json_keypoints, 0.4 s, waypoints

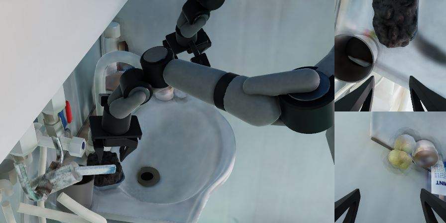R 433 -193 298, 2 -54 -84, 85 44 -27, 75. L 547 235 249, 20 -4 -98, -89 -42 -16, 44. Camera 312 909 830, 14 -82 -55, -99 -16 0
{"right": {"points": [430.2, -127.8, 398.7, 391.8, -214.1, 310.7, 473.4, -171.7, 285.2]}, "left": {"points": [523.2, 239.9, 366.7, 518.5, 222.0, 244.0, 575.4, 248.7, 254.5]}}

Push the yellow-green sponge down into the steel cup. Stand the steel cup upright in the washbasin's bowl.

{"right": {"points": [448.0, -147.5, 361.2, 401.0, -216.6, 262.5, 497.1, -211.0, 259.8]}, "left": {"points": [562.2, 241.2, 361.8, 562.0, 220.1, 239.3, 618.4, 250.7, 251.3]}}
